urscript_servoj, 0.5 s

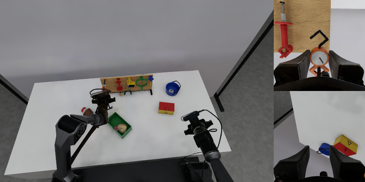R joints -9 55 -22 -28 28 -3, 223 -364 215, 59 -27 -76, -16 89 -44, 39. L joints -30 124 -56 -37 -53 17, 498 153 175, 96 1 -27, -1 100 -1, 34. Camera -89 -33 1042, 56 -3 -83, -8 -100 -2
servoj([-0.1609, 0.9605, -0.3791, -0.4819, 0.4930, -0.0473]) # right
rq_move(156) # right
servoj([-0.5196, 2.1666, -0.9797, -0.6433, -0.9167, 0.3031]) # left
rq_move(169) # left

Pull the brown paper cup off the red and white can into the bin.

rq_move(154) # right
servoj([-0.5195, 2.1666, -0.9811, -0.6429, -0.9167, 0.3050]) # left
rq_move(135) # left
